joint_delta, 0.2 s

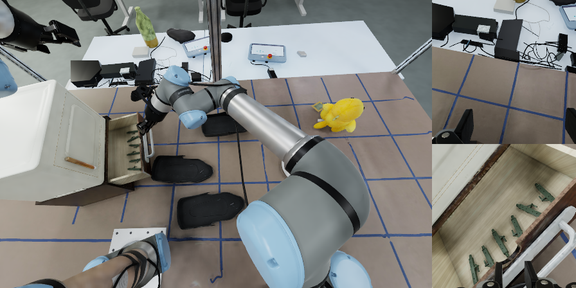R joints 122 -52 67 -120 -48 -22, 508 308 241, -20 66 -73, 80 -32 -51, 24. L joints -70 -88 -83 -57 86 4, 645 439 527, 66 16 -74, 23 -97 0, 88. Camera 181 -22 798, 41 4 -91, -2 -100 -5

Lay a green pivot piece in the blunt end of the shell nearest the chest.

R552556352619395256499
